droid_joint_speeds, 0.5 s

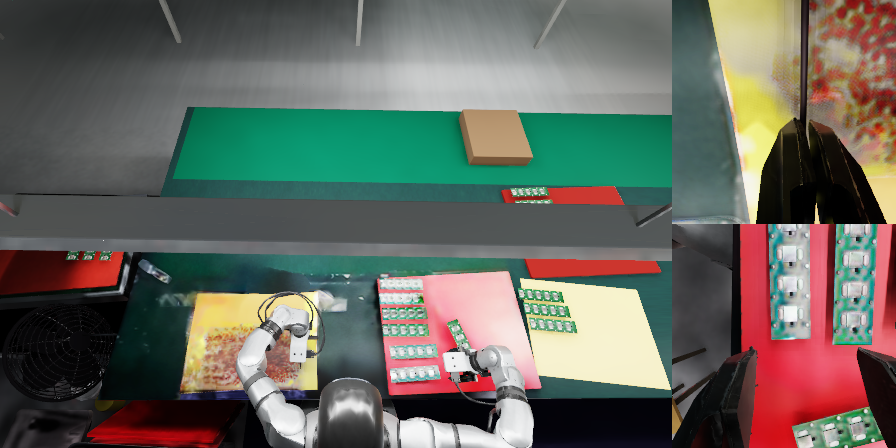R joints 6 -93 13 11 28 -28 71, 167 -291 134, -4 42 -91, 100 8 -1, 56. L joints -68 52 -74 25 29 -60 -64, 240 152 38, -17 1 -99, 0 100 1, 4. Camera 57 43 1172, 48 1 -88, 3 -100 1

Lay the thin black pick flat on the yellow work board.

[0.00, 0.00, 0.00, 0.00, 0.00, 0.00, 0.00, 0.29, 0.11, 0.04, 0.14, 0.36, 0.76, -0.34, 0.70, 1.00]
